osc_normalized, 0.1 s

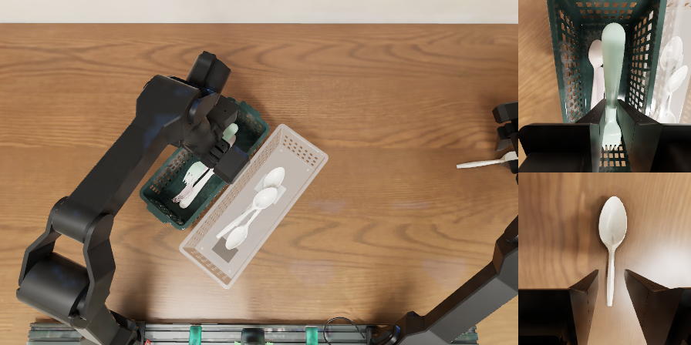R 393 -541 49, 2 -10 -99, -99 -16 0, 30. L 366 101 115, 5 -5 -100, -62 -79 1, 11. Camera 150 -6 753, 27 1 -96, 2 -100 0

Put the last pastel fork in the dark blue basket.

[-0.005, -0.008, -0.045, 0.006, 0.002, -0.005, 0.26, 0.002, -0.003, -0.099, 0.000, 0.000, 0.000, 1.00]
